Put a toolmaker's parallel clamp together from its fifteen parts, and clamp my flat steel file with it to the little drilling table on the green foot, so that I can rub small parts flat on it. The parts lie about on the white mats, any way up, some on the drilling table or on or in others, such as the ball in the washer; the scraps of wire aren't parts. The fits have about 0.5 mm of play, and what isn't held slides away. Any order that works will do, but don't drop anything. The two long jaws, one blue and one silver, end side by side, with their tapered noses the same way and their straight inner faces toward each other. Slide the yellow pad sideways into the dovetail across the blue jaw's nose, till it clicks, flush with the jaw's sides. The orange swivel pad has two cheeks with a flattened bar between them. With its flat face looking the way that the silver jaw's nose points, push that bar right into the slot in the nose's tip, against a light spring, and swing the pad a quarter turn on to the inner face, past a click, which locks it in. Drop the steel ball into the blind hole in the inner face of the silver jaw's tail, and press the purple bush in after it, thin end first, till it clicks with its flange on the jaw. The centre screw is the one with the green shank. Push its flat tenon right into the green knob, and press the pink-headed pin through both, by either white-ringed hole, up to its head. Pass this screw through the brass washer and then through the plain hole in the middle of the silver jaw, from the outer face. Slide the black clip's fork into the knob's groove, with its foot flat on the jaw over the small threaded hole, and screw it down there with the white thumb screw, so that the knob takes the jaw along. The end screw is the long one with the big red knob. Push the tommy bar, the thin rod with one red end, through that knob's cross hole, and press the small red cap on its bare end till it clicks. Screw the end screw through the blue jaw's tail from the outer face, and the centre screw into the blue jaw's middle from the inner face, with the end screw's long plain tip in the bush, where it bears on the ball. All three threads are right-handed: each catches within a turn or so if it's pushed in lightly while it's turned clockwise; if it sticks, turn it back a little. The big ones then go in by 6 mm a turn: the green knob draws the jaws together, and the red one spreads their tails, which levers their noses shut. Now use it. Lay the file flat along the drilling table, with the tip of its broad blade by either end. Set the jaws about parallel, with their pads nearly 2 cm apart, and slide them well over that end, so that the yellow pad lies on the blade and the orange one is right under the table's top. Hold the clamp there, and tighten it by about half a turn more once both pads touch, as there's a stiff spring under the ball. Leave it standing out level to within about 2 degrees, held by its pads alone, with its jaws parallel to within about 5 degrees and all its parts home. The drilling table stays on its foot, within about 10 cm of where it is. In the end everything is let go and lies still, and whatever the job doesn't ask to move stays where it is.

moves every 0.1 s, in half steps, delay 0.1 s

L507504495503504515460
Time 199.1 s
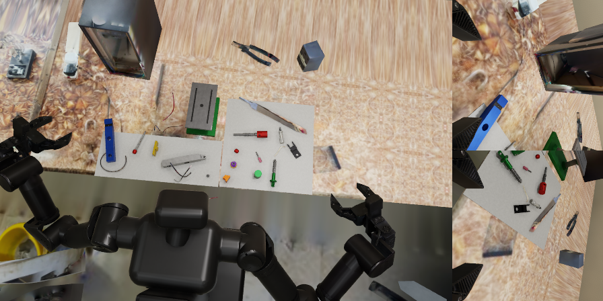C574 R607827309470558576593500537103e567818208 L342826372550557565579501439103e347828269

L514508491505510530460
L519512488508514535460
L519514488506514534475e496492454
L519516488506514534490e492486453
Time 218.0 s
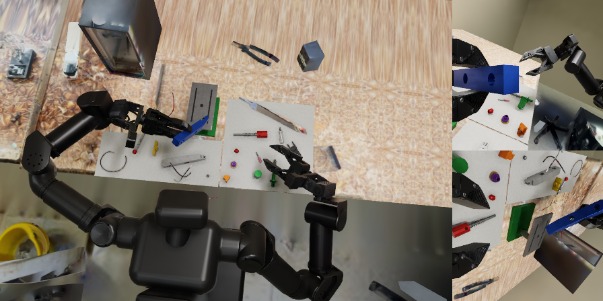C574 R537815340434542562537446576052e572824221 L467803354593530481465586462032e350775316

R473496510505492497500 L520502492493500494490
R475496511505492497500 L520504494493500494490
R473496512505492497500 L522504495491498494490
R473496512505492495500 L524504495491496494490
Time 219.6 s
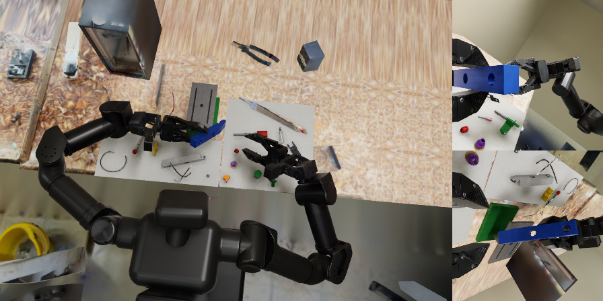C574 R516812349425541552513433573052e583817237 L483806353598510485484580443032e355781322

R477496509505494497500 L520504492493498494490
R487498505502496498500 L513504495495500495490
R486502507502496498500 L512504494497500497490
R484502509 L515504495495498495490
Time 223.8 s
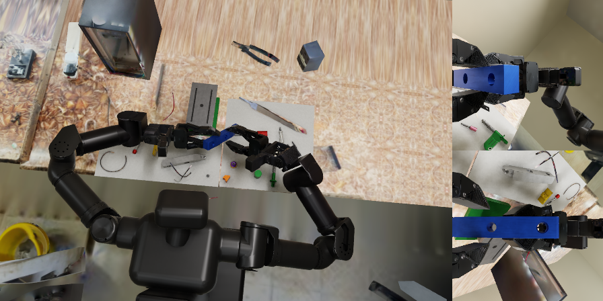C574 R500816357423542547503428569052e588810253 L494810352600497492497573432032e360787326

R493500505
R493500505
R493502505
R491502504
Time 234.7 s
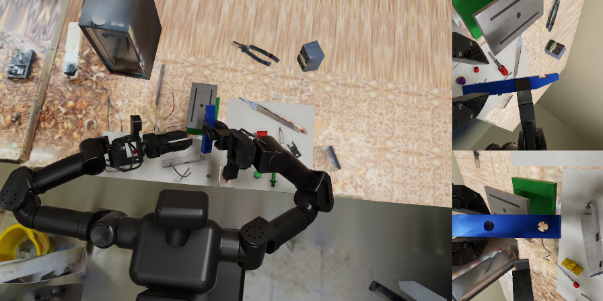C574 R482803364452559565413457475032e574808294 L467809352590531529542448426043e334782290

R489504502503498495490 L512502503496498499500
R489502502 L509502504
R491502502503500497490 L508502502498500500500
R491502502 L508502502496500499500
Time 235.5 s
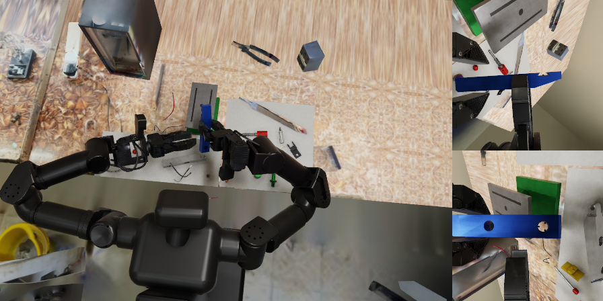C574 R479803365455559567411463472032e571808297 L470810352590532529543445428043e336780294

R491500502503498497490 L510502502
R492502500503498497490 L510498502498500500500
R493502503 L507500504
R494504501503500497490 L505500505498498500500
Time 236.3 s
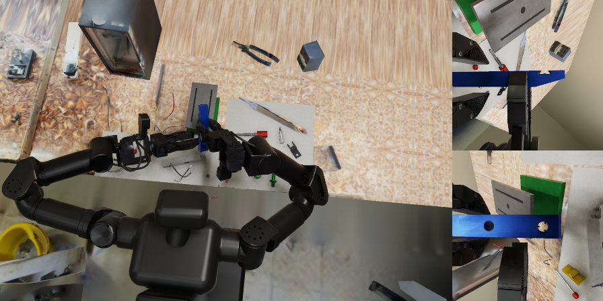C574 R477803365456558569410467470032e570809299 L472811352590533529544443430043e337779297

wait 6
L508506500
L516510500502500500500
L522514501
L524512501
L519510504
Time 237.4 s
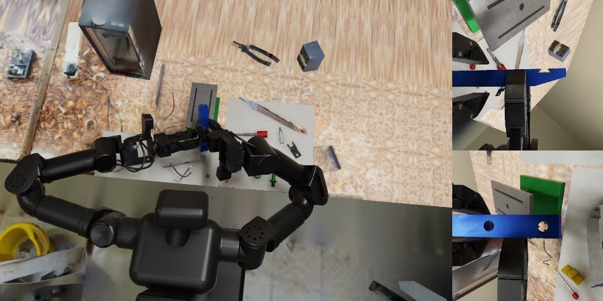C574 R477804365456558569410468470032e570809299 L476812353590533530544444430043e339779301

L512506503
L507504504
L507504504
L509504504
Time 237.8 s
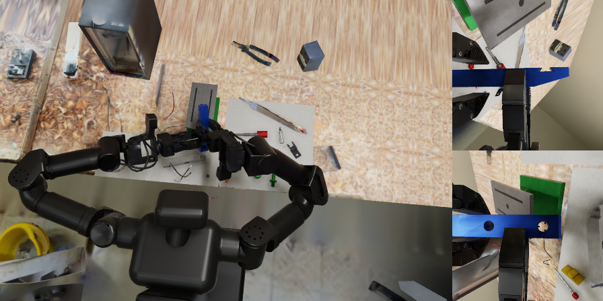C574 R477804365456558569410468470032e570809299 L478813354590533530544444430043e341778304

L509506504
L509504504
L509504504
L505504503
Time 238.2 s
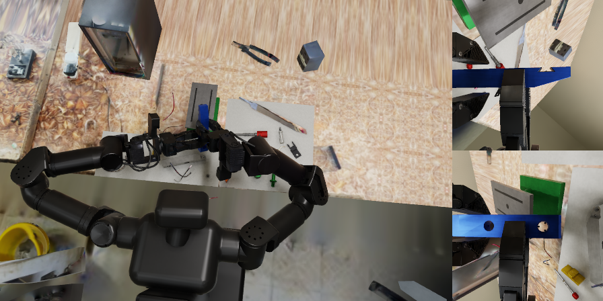C574 R477804365456558569410468470032e570809299 L480814354590533530544444430043e342778306

hold
hold
hold
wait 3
L500498500500500500460
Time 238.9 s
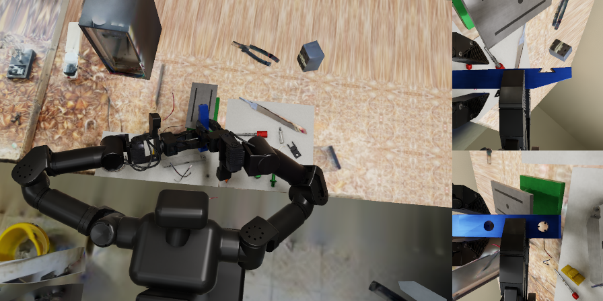C574 R477804365456558569410468470032e570809299 L481815355590533530544444430043e343778307

L500498500500500500460
L500500500500500500466
L500500500500500500474
L500498500500500500474
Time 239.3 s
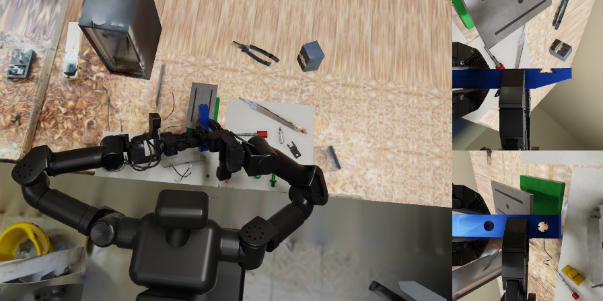C574 R477804365456558569410468470032e570809299 L481815355590533530544444430026e343778307

L500500500500500500474
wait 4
R500498500500500500514
R500498500500500500512
R500500500500500500511
R502500500500500500505
hold
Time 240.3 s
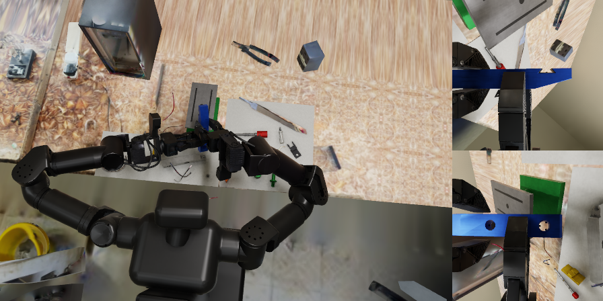C574 R477803365456558569410467470042e570809299 L480815355589533530544443430026e343778307

hold
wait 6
R525476471
R548454441
R550464462486504499500
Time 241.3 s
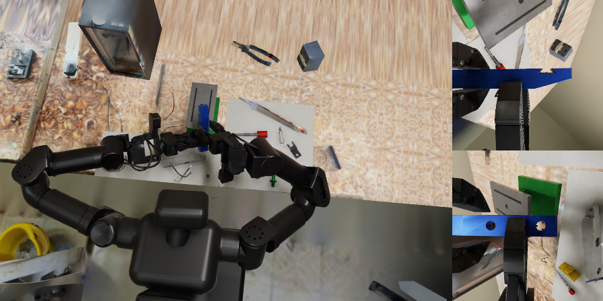C574 R480801361455558568411467470043e572807298 L481815355590533530544443430026e343778307

R535490490469506499500
R530500505465506500508
R528504504467504503508e514450503
R517502506479504501506e518454494
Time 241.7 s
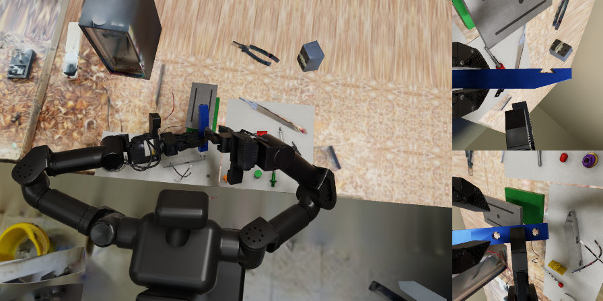C574 R487799357456571555410461479047e575800297 L481815355590533530544443430026e343778307

R525502508480506499500
R524506501471504502500
R523506507479504501500
R519506506479504501500e506468499
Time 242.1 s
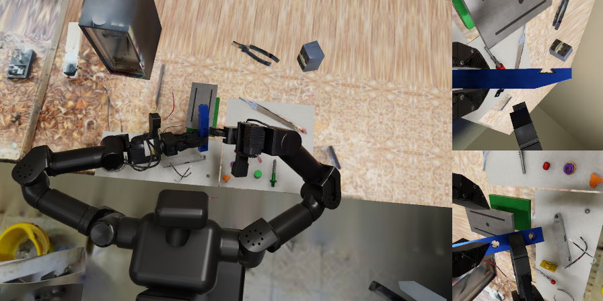C574 R492800357457579543411457490050e577794297 L481815355590533530544444430026e343778307

R522510501469504501500e506462499
R523504505480506499500
R521506505479506501500
R524510501470506505500
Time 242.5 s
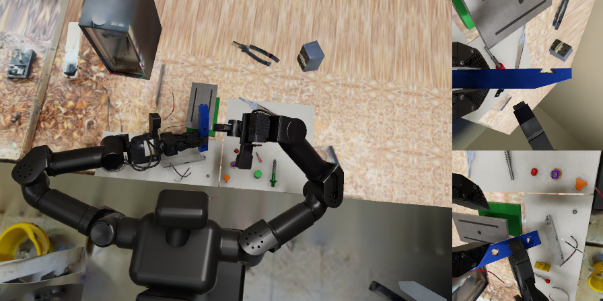C574 R495801357456585529411454499051e578789297 L481815355590533530544444430026e343778307

R519508506479506503500e504474499
R518508504479506503500e504470499
R528508502470508503500
R521510505479506501500
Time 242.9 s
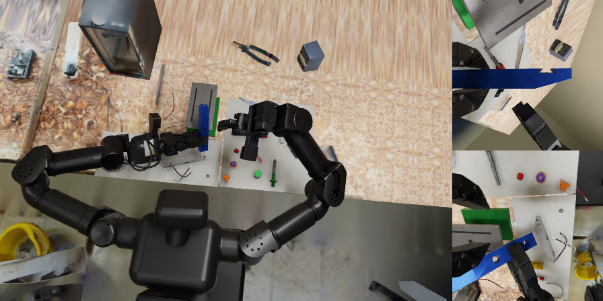C574 R499803357453587515413451512051e578786297 L481815355590533530544444430026e343778307

R515510506479506503500
R520510501472506506500e499478504
R518510504479506503500e502472498
R523508507479508501500
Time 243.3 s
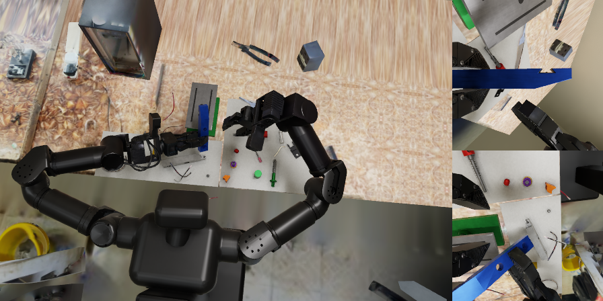C574 R503805357450587501416451524051e577785298 L481815355590533530544444430026e343778307

R524508503472510506500
R518512504478508505500
R516514502478508505500e500488500
R520514501472510506500e500484500
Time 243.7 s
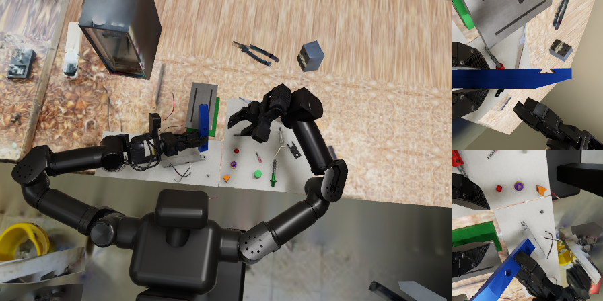C574 R507806358446584490420453536051e577783299 L481815355590533530544444430026e343778307

R523512505481510502500
R521512505481510504500
R522512503474514506500
R520516503479512503500
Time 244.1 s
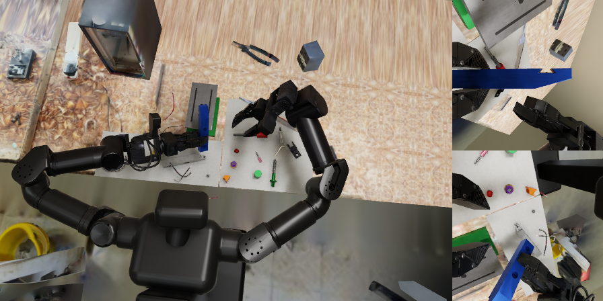C574 R511808358441579481425456549051e577782299 L481815355590533530544444430026e343778307

R518516500479510503500e500490500
R522514501474514506500e500488500
R523514505481512502500
R521514505481512502500
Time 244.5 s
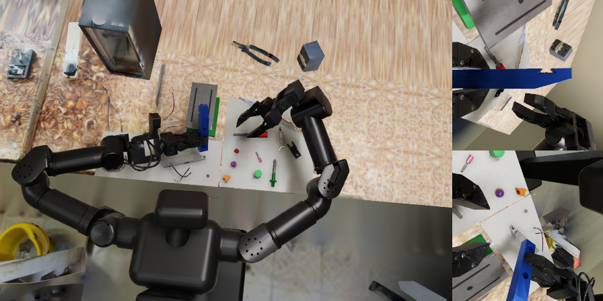C574 R515810358436573474432462562051e577782299 L481815355590533530544444430026e343778307

R522514503476516505500
R518516502481514504500
R522518501481514504500
R522518503476516505500e506494493
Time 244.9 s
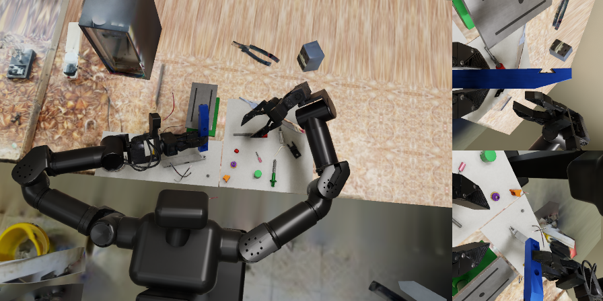C574 R518812359431566471440469573051e578783298 L481815355590533530544444430026e343778307

R522518503479516503500e506492493
R524518503484516500500
R523516505483518502500
R522518503481518502500
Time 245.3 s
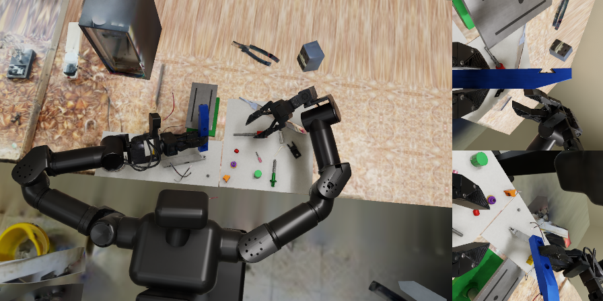C574 R523815360426560471450478583051e579783297 L481815355590533530544444430026e343778307

R520520503484518500500
R521520505484520500500
R522520503484520500500
R522522503484518500500
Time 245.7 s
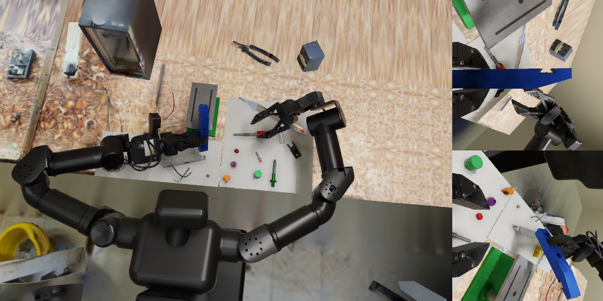C574 R527818361421556475462488592051e581784294 L481815355590533530544444430026e343778307

R520522503486518499500
R519524504486520497500e510492484
R516518500490512498500
R516516502493510496500
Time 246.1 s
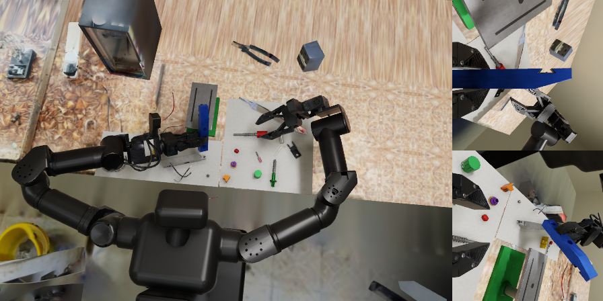C574 R531823362418554480475497597051e583784290 L481815355590533530544444430026e343778307

R517520506493514496500
R519524504491516494500
R518524504491516494500
R510514502495510497500
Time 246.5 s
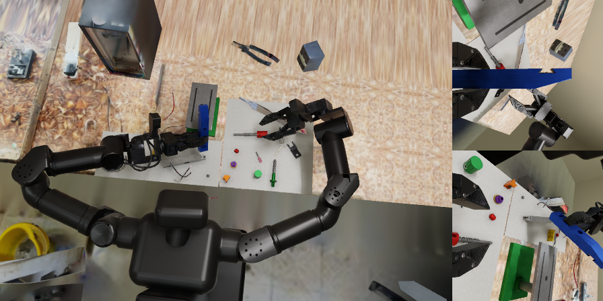C574 R534827364418555486485503599051e584783288 L481815355590533530544444430026e343778307

R510516502498508498500
R511522505499508496500
R516528504497508493500
R516528504497508493500
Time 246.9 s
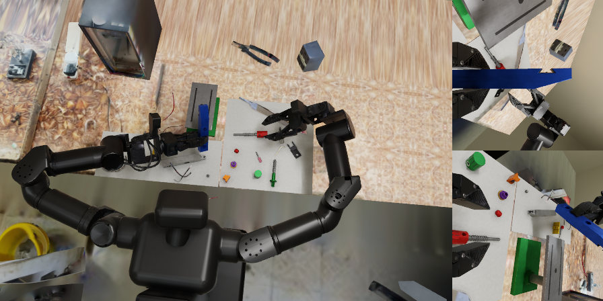C574 R537830365419557491492505600051e585783286 L481815355590533530544444430026e343778307

R516526504497510495500
R514526503497510495500
R512524503499506496500
R508522502
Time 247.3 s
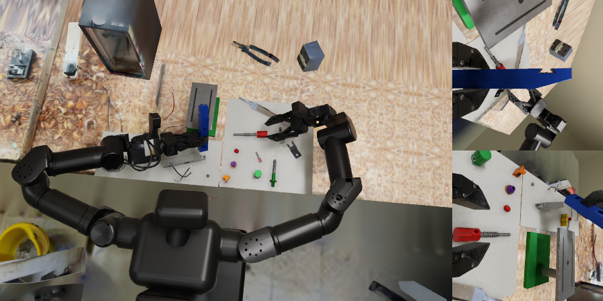C574 R540835367420560496499506600051e586784285 L481815355590533530544444430026e343778307

R507524504502502498500
R503524505
R503522503
R503520503500500500500
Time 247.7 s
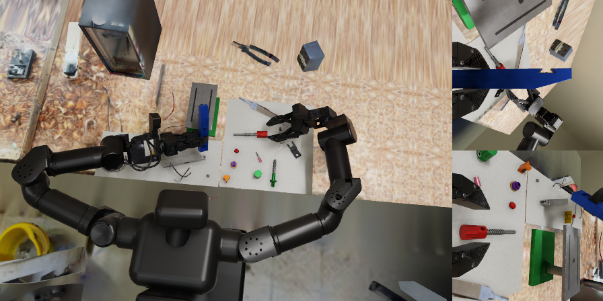C574 R541838368420561498501504600051e586785285 L481815355590533530544444430026e343778307

R502518502
R502516502502500500500
R502514502
R502514502
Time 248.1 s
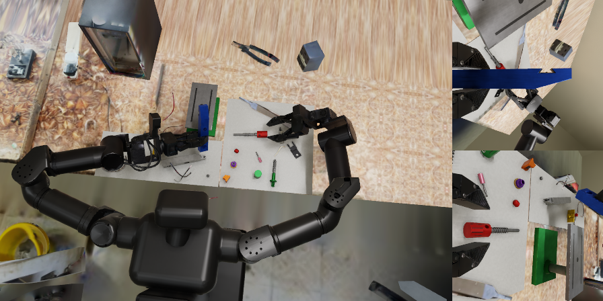C574 R542841368420560499501503600051e585786286 L481815355590533530544444430026e343778307

R500512502
R500512500500500500500
R500510500
R500510500502500500500
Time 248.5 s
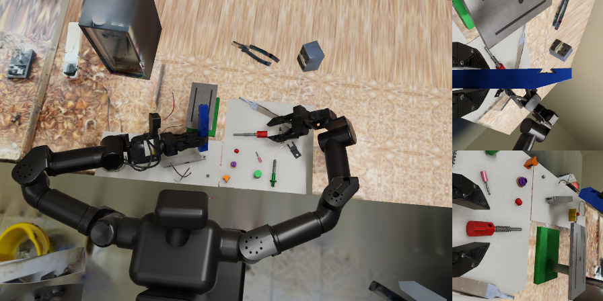C574 R543843369420560500501502600051e585787286 L481815355590533530544444430026e343778307

R500510502
R502512502
R502510502
R500510500
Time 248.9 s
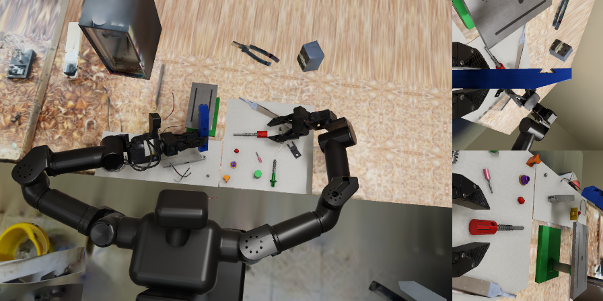C574 R543845369420560501502501600051e585788287 L481815355590533530544444430026e343778307

R500510500500500498500
R500510502
R498510500
R498508498
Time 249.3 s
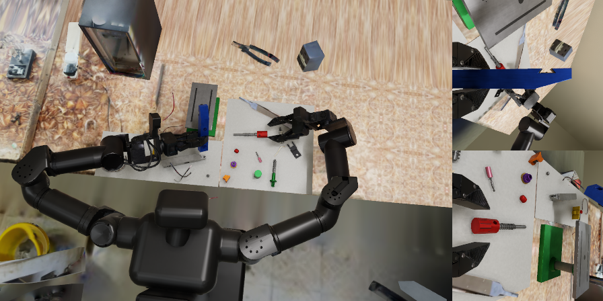C574 R544846370420560501502500600051e584789287 L481815355590533530544444430026e343778307

R498504500
hold
hold
R498502498
R498502498
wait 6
R492506500502500500489
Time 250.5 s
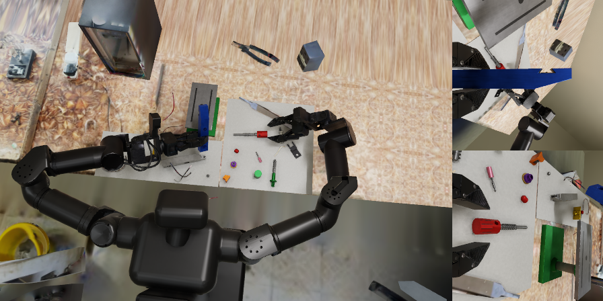C574 R544847370421561501502501600051e584789287 L481815355590533530544444430026e343778307

R485512501504500501489
R486516499504500501491
R488514497
R494508499
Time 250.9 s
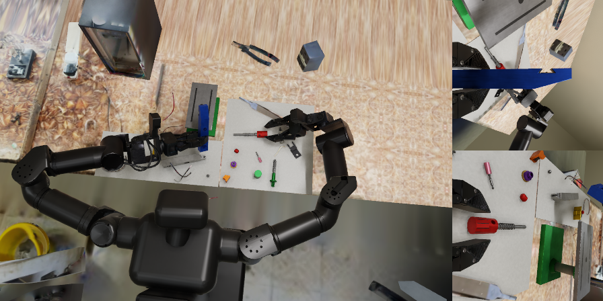C574 R541849370420560502501498600041e584790287 L481815355590533530544444430026e343778307

R496508501500502498500
R494510501
R492508498
R494506501502502500500
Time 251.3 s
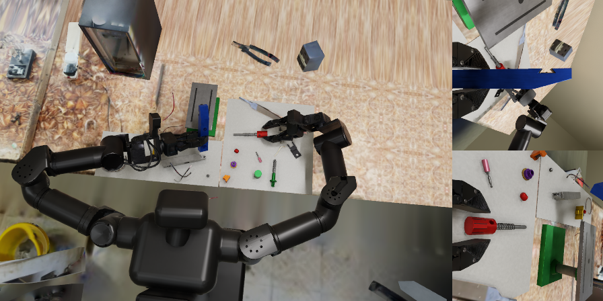C574 R539850370421561503501498600040e585790287 L481815355590533530544444430026e343778307

R496508501
R496508499502500498500
R496508499
R498504500
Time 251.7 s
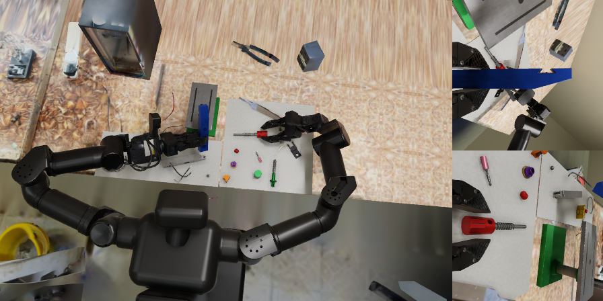C574 R537851370421561504502496600040e585790286 L481815355590533530544444430026e343778307

R498504500
R496506501
R496506499
R494508499
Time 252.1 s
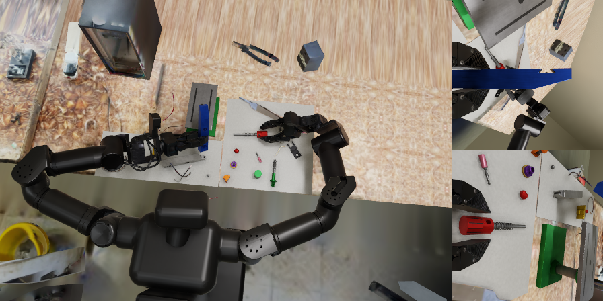C574 R536852370421561504501496600040e585790286 L481815355590533530544444430026e343778307

R494506501
R494506501
R494506501
R492508500
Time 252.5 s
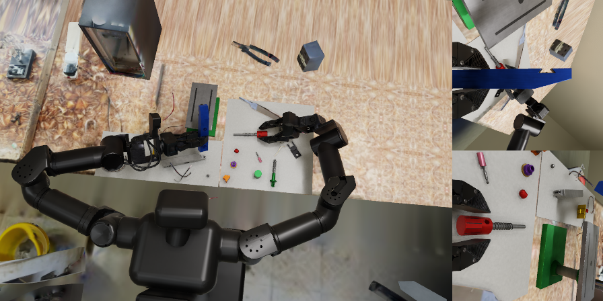C574 R535853370421561504502496600040e585790286 L481815355590533530544444430026e343778307

R494506501
R498504500
R500502500
hold
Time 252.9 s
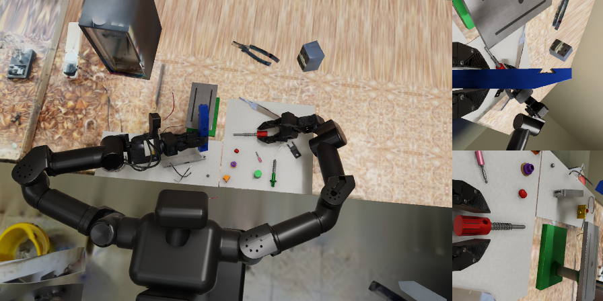C574 R534853370421561504502496600040e585790286 L481815355590533530544444430026e343778307

hold
R500504500
R500506500
R500506500
R502506502
R502506502
R502506500
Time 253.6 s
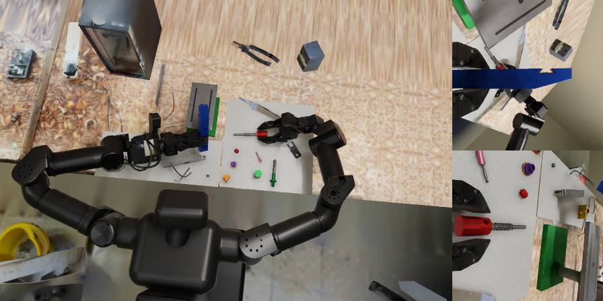C574 R534854370421561504502496600040e584791287 L481815355590533530544444430026e343778307

R502506500
R502508502
R502508502
R502508500
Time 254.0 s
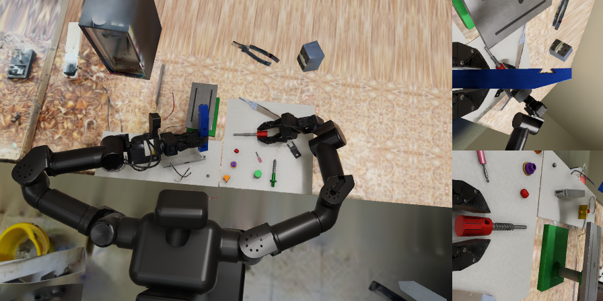C574 R534855370421561504501496600040e584791287 L481815355590533530544444430026e343778307

R500500500
hold
R502498500
R504498501
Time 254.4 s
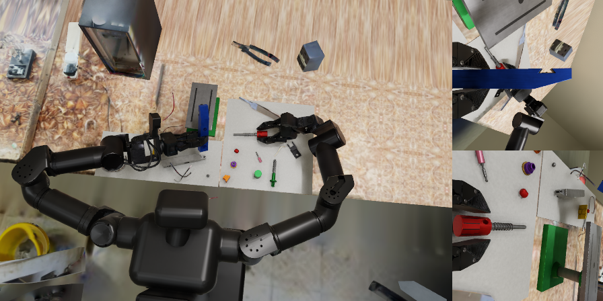C574 R534855370421561504501496600040e584791287 L481815355590533530544444430026e343778307

hold
R506496501
R508492502
R508494502502502500460
R507496504502502500460
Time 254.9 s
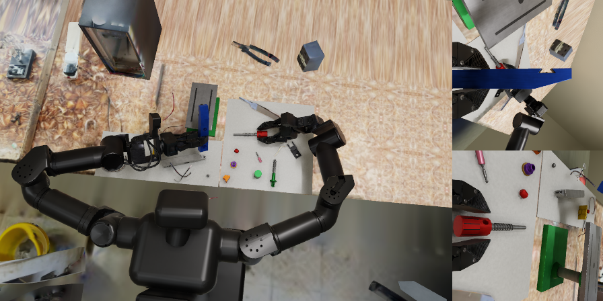C574 R534855370421561503501496600035e584791287 L481815355590533530544444430026e343778307

R503496503502502500470
R502498500500502500472
R502498500500500500472
R503496503502500500472
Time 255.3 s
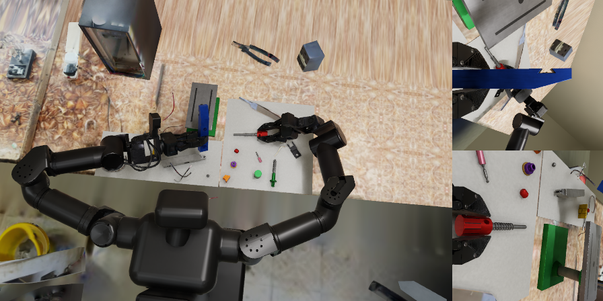C574 R535854370421561504502496600029e585791286 L481815355590533530544444430026e343778307

R503496503
R502498502
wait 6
R500486502
R500474502
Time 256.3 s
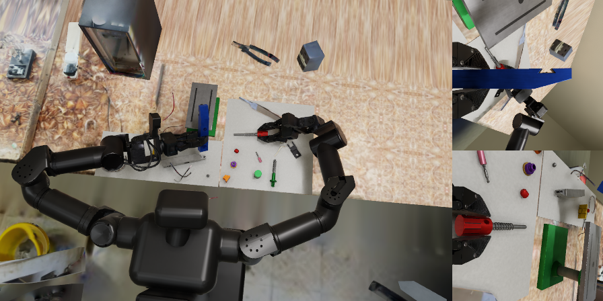C574 R535854370421561504502495600029e585791286 L481815355590533530544444430026e343778307

R500466502
R498464502
R498466500
R498464500
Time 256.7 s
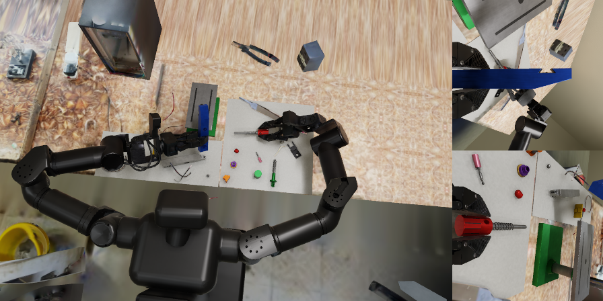C574 R535849370421561505502495600029e586788285 L481815355590533530544444430026e343778307

R498466500
R498468502
R496468501502496498490
R494468499507494497490
